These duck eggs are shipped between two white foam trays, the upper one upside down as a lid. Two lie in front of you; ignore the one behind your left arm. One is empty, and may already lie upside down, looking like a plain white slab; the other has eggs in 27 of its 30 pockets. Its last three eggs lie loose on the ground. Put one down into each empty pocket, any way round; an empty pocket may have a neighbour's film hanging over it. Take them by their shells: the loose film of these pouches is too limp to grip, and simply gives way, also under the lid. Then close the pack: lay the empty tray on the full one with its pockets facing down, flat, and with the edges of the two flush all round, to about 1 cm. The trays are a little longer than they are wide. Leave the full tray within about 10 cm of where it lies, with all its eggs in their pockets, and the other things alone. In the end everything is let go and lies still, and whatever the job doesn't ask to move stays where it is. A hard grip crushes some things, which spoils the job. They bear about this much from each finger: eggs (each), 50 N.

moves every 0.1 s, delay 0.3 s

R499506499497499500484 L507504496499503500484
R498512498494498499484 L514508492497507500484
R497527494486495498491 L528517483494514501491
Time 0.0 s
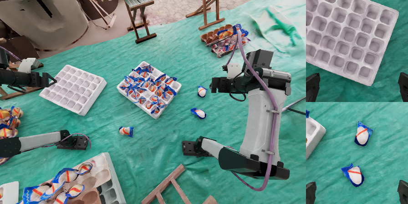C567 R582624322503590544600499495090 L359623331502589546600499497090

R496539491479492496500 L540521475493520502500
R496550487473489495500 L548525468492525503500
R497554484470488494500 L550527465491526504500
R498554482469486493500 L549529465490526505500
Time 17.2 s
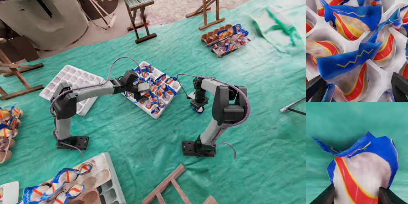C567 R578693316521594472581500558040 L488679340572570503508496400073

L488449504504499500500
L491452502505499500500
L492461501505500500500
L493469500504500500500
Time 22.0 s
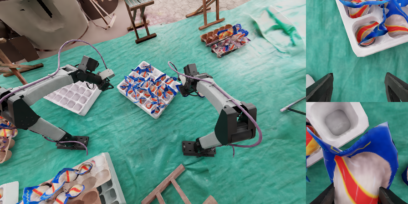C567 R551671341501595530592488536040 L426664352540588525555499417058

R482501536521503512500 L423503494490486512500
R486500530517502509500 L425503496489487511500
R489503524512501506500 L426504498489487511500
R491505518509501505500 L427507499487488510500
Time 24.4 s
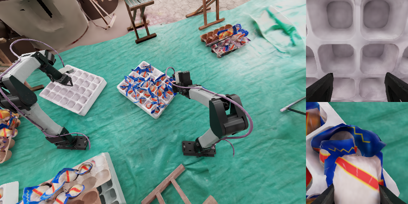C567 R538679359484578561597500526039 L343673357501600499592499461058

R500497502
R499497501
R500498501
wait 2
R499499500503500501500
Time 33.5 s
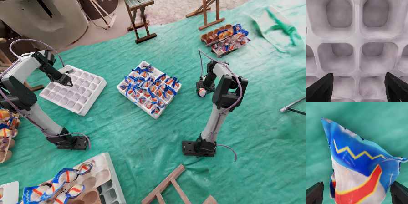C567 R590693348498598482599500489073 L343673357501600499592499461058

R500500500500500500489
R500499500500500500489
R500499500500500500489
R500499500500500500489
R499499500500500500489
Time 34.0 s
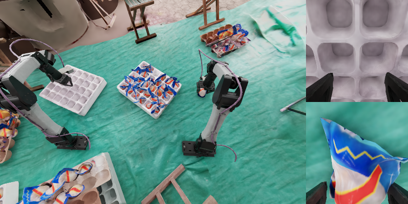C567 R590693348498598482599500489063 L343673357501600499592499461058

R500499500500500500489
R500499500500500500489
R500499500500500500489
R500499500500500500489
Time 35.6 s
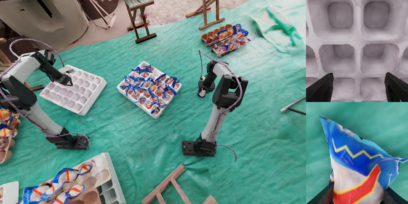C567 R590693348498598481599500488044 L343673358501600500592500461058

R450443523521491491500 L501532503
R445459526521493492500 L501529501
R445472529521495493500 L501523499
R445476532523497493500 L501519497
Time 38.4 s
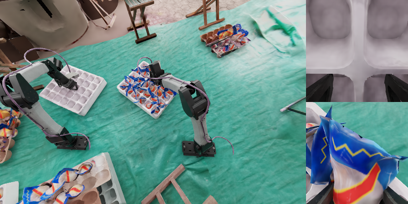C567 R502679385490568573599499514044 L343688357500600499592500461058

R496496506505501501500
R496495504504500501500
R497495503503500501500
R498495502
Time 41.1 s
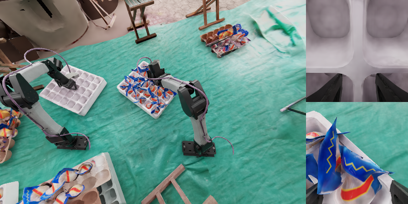C567 R501678387489564576599501514073 L343688357500600499592499461035

R501502498 L499499501501500500487
R501502498 L499499501501500500490
R501502498 L499499501501500500493
R501502498 L499499501501500500494
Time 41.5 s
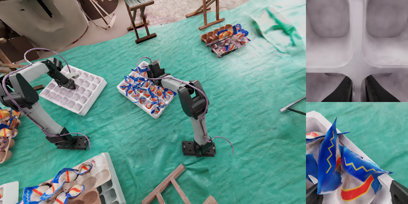C567 R501678387489564576599501514073 L343688357500600499592499461010

R501502499 L499499501501500500495
R501501499 L500499501500500500495
R501494496
R502486494
R502472489
R502455486
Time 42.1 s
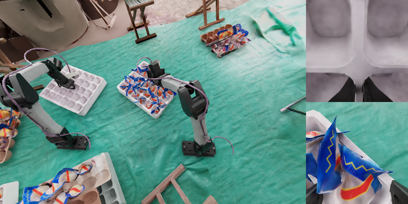C567 R501678387489565576599500514073 L343688357500600499592500461006

R500447487
R499449487503500502500
R499464490
R500476492
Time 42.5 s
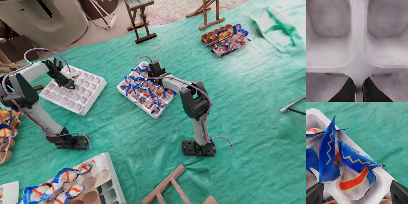C567 R502673384490566574599499514073 L343688357500600499592500461006

R499485496
R499486498
R497484499
R497483500503501502500
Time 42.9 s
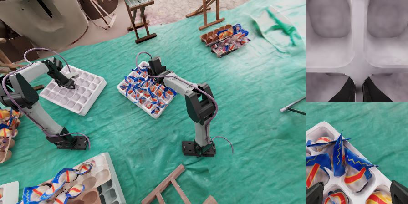C567 R502665381490566575599499514073 L343687357500600499592500461006

R497483501503501502500
R496482501503501503500
R496483502503500503500
R497485503503500503500
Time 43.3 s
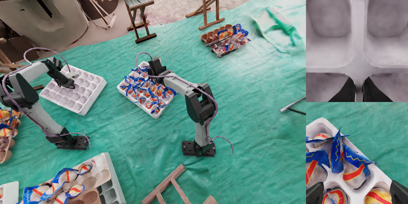C567 R503665381491567574599498514073 L343687357500600499592500461006

R498489503
R499496502
hold
hold
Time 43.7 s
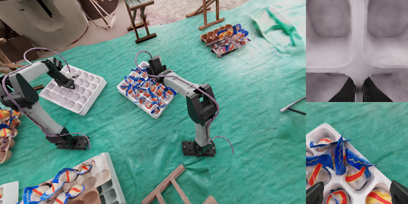C567 R502662381490565575599499514073 L343687357500600499592500461006

hold
hold
hold
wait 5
R500502500
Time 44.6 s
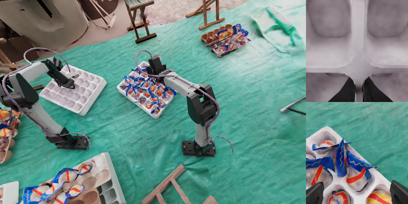C567 R502661381490564576599500514073 L343687357500600499592500461006

R500502500
R501502500
R501502500
R500502500
R500502499
R500502499
R500502500499500499516 L500495500
R500502500499500499516 L500488500
R494500497501498501509 L502475501504500498494
R488499494502496503500 L504464501508500496494
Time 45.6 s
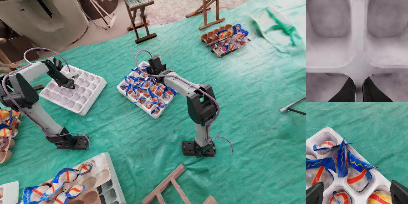C567 R502660381489564576599501514076 L343687357500600499592500461006

R473495488505490507500 L511449502516500491494
R460491480508485510500 L516435506522500488494
R448484475512480513500 L520431508526500486494
R442472474516477516500 L524436508526500484494
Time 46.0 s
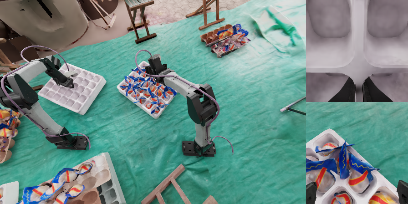C567 R500660381487563577599502515088 L344682358501600502592500461006

R439464476518476518500 L529445508525501483494
R440462477519475518500 L530449512526501482494
R440462476520475518500 L532449516527501482494
R440464474521475517500 L534447519529501482494
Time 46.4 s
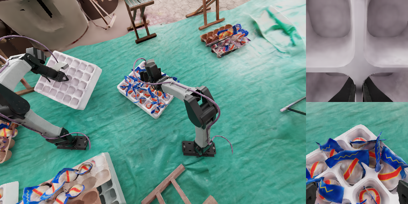C567 R487661374467556576594511532088 L349661361512596526592499462006

R440467472521475517500 L535448521530501482494
R441472471521474516500 L536449523531501482494
R444483472519476513500 L538451525532502483494
R448492473517477511500 L539451527533502483494
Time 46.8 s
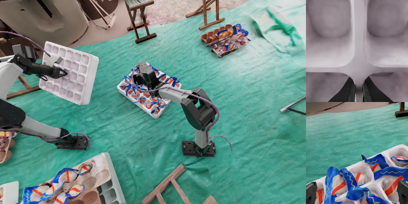C567 R469652367442535574581519555088 L356647363524585547592495462006

R454492475516479510500 L539453528534501483494
R457485478516481510500 L538453529535501483494
R465480481515485510500 L536455528535501484494
R470482483514487508500 L533455528535500484494
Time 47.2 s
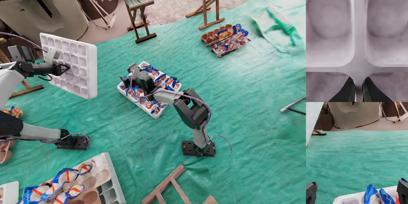C567 R453647360423515562564519575088 L367638368535567566592490461006

R477489485511490506500 L529457525534500486494
R482496488508492504500 L526458521533500487494
R488501492505495502500 L521460518530500490494
R492503494504496501500 L516465516527499491494
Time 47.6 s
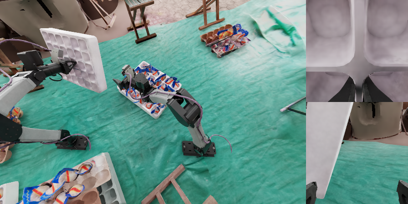C567 R443642355414500551551514585088 L378635375542545578590486459006

R494504495503497500500 L511472513522498493494
R495505496 L507480510517498495494
R495506497 L504483506513499497494
R495507497 L501484504511499498494
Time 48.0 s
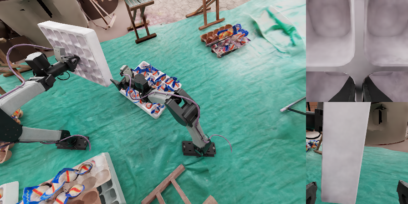C567 R441640354412495548547512588088 L385629380546524585589486456006

R496506498 L500487502509499499494
R497505498 L500490502508499499494
R498501498 L501493501507500500494
L501494501506500500494
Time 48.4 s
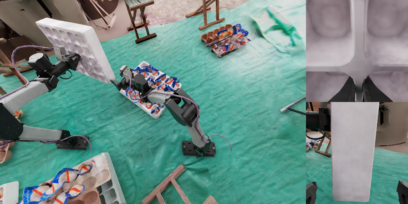C567 R440640354412494546546511588088 L387626381546517587588486456006

L501494501505500500494
L501493501505500500494
L500493501504500500494
L500495500
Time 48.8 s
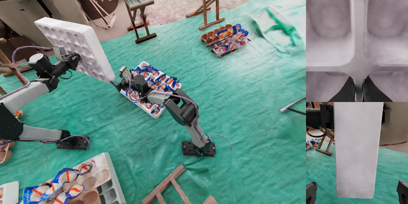C567 R439641353411495546545510589088 L387626382546515588589487456006

L500498500
hold
hold
hold
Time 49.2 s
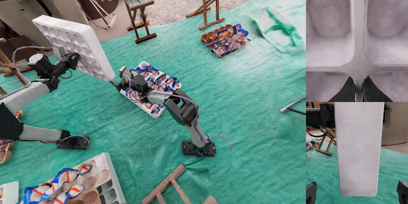C567 R439641353411494546545510589088 L387624382546511588589488455006

hold
R494499504
R489499508
R479499514
R472506517
R472512515497501497500
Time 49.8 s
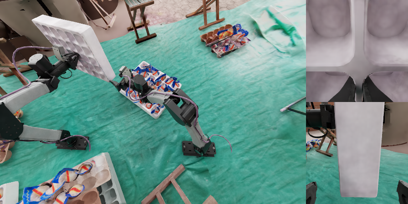C567 R439640353411493546545510589088 L387624382546511588589489455006

R477516513496501496500
R485518510495502495500
R490516510495502495500
R495514508496502496500
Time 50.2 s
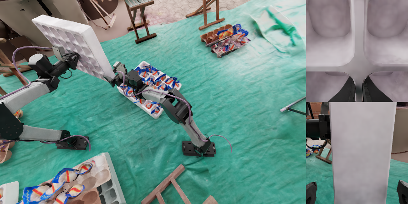C567 R430636358411489544543508590088 L387624382546511588589489455006

R498513505497502497500
R500514504497502497500
R500513503497502497500
R500513503497501497500
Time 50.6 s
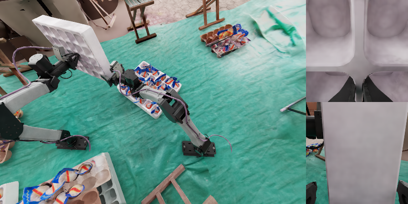C567 R426637360411491544544509590088 L387624382546511588589488455006

R500513503497501497500
R500512502497501497500
R500508502
R500504501
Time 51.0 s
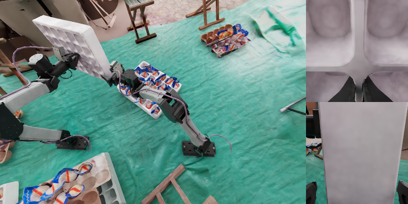C567 R426638360411492545544509589088 L387624382546511588589488455006

hold
hold
hold
R500499500501500501491
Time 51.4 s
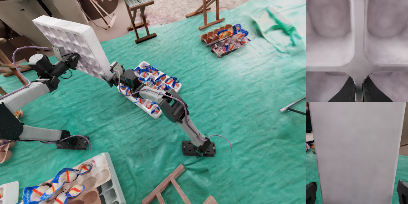C567 R426640360411495546545510589088 L387624382546511588589488455006

R500499500500500501491
R500499500501500501482
R500498500501500501482
R500497500501500501482
R500497500501500501482
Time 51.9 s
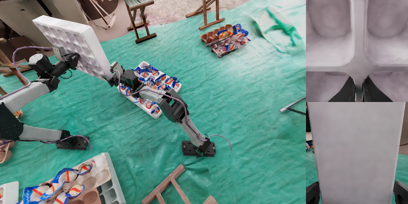C567 R426641360411495546545510589077 L387624382546511588589488455006

R500497499501500501482
R500497500501500501482
R501497500501500501491
R501497500501500501491
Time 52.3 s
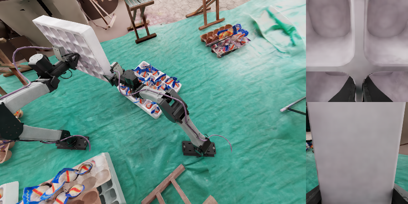C567 R426641360411495546545510588063 L387624382546511588589488455006

R500497500501500501491
R500497500
R501497500
R500497500
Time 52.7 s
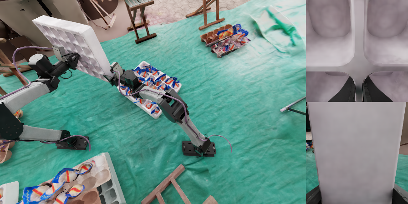C567 R426641360411495546545510589063 L387624382546511588589488455006

R500497500
R501497500
R500497500
R500497499
R500497500
R500497500
R500497500
R500497500
R500497500
R500497500
R500497499
R500497500
R500497500
R500497499
R500498500
R500497499
R500498500
R500498500
R500498499
R500498500
R500498500
R500498500 L500500500500500500540
R500498500 L500500500500500500540
L500500500500500500532
L500500500500500500506
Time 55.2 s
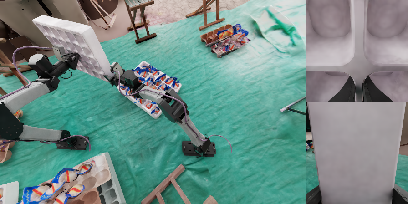C567 R426641360411495546545510589063 L387624382546511588589488455011

R500502500
R500502500
R500502500
R500502500
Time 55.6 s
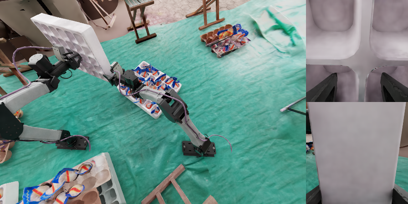C567 R426640360411493546545510589063 L387624382546511588589488455049

L495500494
R500502500 L490499487500499501500
L484498473495497501500
L479497463490495501500
R508502501501500498490 L481505458482492501500
R516502502503501497490 L485519458475490502500
R533502501508501494490 L491544465468488504500
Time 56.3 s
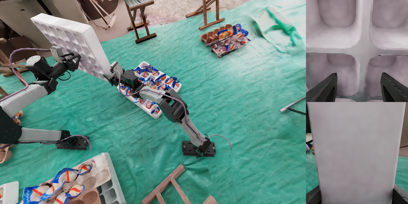C567 R426640360411493546545510589063 L384623377544513589590487458049

R546497499512501492490 L494560473464486506500
R563484499520501492490 L496563478465486508500
R571471499526500494490 L496556480468486510500
R574468495530499493490 L493543483474487511500
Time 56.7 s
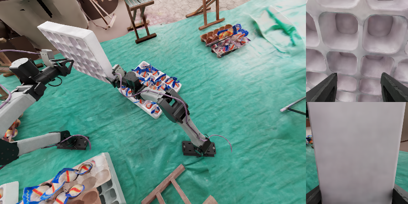C567 R430647359411500546545507589063 L380624365536528589593482469049

R573473491531498492490 L493536485478488511500
R571480488531497490490 L493532488482490510500
R569487487531497489490 L493528490484491509500
R569491487531496487490 L493520493488493507500
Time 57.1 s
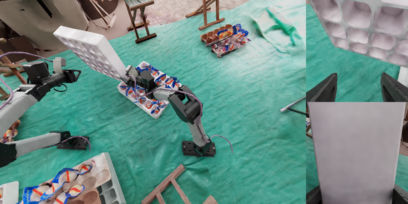C567 R453647361412502548547487587063 L381639359523556580597483483049

R569493486531496487490 L494513496491494505500
R568495485532496486490 L495506498494496503500
R567496483532496485490 L497503500496497502500
R564500482532496484490 L498501501498498502500
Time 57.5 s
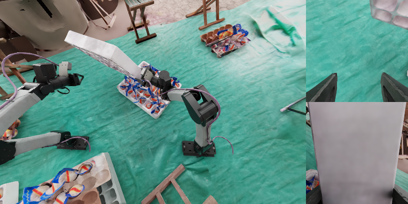C567 R476646360412502548543460581063 L381647355514568572599489492049

R562502481531496484490
R557505480531495483490
R554508480530495483490
R550510479529495483490
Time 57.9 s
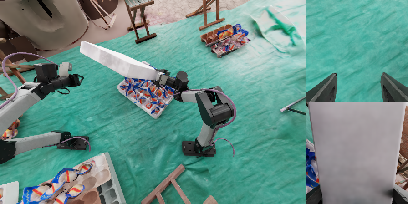C567 R499647358412502548535433566063 L380648354511570571599491494049

R547512479529495483490
R542513479527495483490
R537513479526495484490
R529512480523496485490
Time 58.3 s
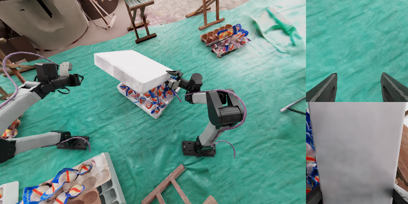C567 R518649356412502548522413544063 L380648355510571570600491495049

R523513480520496487490
R517512482516496489490
R514511484513497491490
R510510486509497493490
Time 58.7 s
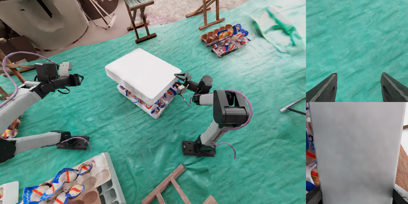C567 R531653354412503548507402520063 L379648355509571570600492495049

R508510487505498495490
R504509489502498497490
R502509489
R501508490496499500490
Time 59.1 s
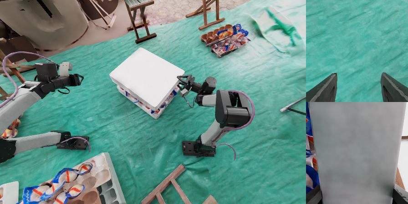C567 R536654352412503547498400503063 L379648355509571570600492495049

R501508491495500501490
R501508491494500501490
R501508491494500501490
R502506494495500501490
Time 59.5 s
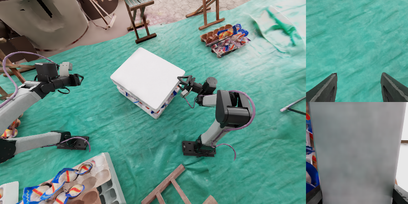C567 R536654351411503546495400498063 L379648355509571570600492495049

R501503496497500501490
R501502498
R500502498
hold
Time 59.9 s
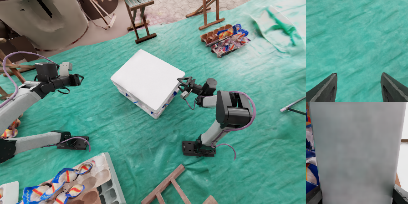C567 R536655349411504546496400501063 L379648355509571570600492495049

hold
hold
R500507500 L509500501499502500500
R500515500 L518500503498504501500
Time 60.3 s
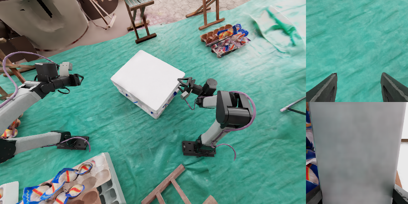C567 R536656349411505546496400502063 L379648355509571570600492495049

R501522500500500499490 L537501505497508502500
R501528501 L548502506495510503500
R501528501 L558504507494511503500
R500525500 L560505507493511504500
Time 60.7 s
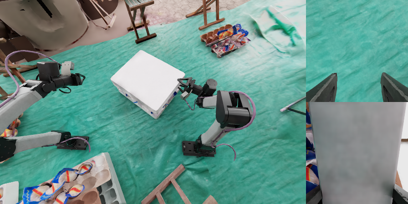C567 R536657349411504546496400502063 L384648356512571569599492491049

R500521500 L560506507492511505500
R500517500503500498490 L560506506492511505500
R500511501503500498490 L559506506492511505500
R500508501503500498490 L558507504491511506500
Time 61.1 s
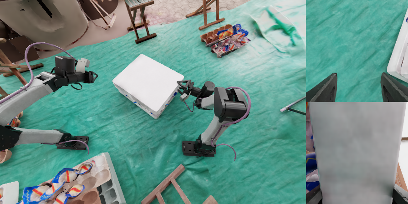C567 R537664349411506546497400506063 L405648359521575563597493476049

R500508501 L558508504491512506500
R500508501 L558510503491512507500
R500508501 L554513501490514508500
R500508500 L551515500489516509500
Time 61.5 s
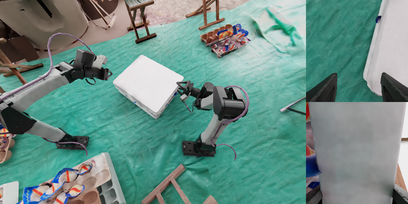C567 R537666349411506546496400504063 L428647363528579555592495462049

R500507501 L541524498490513508500
R500504501 L532533495491510507500
L515542491492506506500
L506542493494503504500
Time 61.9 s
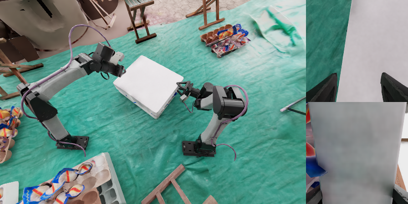C567 R537667348411506546495400504063 L447647367531582548587496451049

L500533496497502503500
L499527498498501502500
L499522499
L499522499
